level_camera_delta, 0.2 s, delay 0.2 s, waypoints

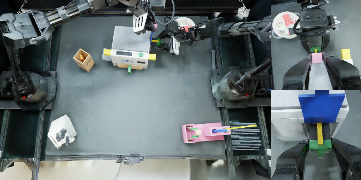R 103 827 446, -83 56 8, 9 0 100, 36. L 80 694 449, 64 76 -7, -11 0 -99, 18. Camera 906, 0 97 25, 100 0 0

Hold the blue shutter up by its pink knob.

R497500502499501501464 L500500500500500500482
